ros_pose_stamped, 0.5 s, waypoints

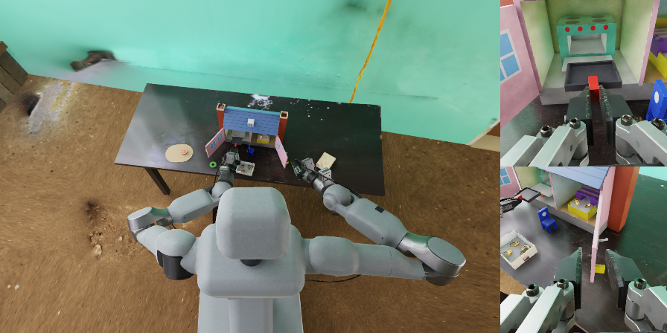R 455 -201 191, 78 38 -50, 44 -90 0, 23. L 610 76 68, 96 -16 -25, -16 -99 3, 8. Camera -142 7 1274, 47 -1 -88, 0 -100 1
right_pose: {position: {x: 0.4554, y: -0.2007, z: 0.1909}, orientation: {x: -0.845, y: -0.194, z: -0.485, w: 0.113}}
right_gripper: {position: 0.0235}
left_pose: {position: {x: 0.6101, y: 0.0761, z: 0.0684}, orientation: {x: 0.787, y: -0.055, z: 0.611, w: 0.059}}
left_gripper: {position: 0.0078}

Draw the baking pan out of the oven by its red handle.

right_pose: {position: {x: 0.4554, y: -0.2008, z: 0.1908}, orientation: {x: -0.845, y: -0.193, z: -0.486, w: 0.113}}
right_gripper: {position: 0.0236}
left_pose: {position: {x: 0.6409, y: 0.0730, z: 0.0650}, orientation: {x: 0.786, y: -0.060, z: 0.613, w: 0.056}}
left_gripper: {position: 0.0000}
